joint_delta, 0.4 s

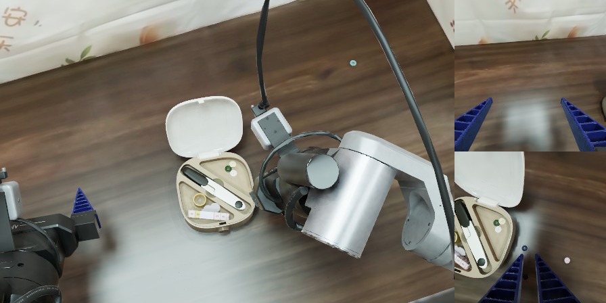R joints -25 -29 36 -111 -17 83 -54, 387 -119 55, 46 11 -88, 24 -97 1, 20. L joints 4 8 0 -120 14 53 95, 439 218 115, 81 -13 -57, -14 -99 2, 103. Camera 153 38 881, 34 -11 -94, -31 -95 0

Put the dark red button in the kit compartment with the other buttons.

R548484502485525473517501
